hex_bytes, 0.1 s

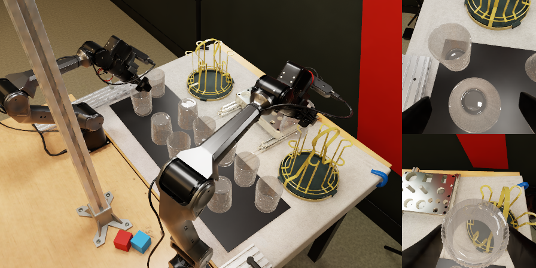R 268 670 704, 51 71 48, 66 5 -75, 69. L -224 821 1012, 39 82 43, 74 0 -67, 100. Camera 969, 0 74 68, 100 0 0

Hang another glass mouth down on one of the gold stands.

779811878800800800B9978980687C800800800007
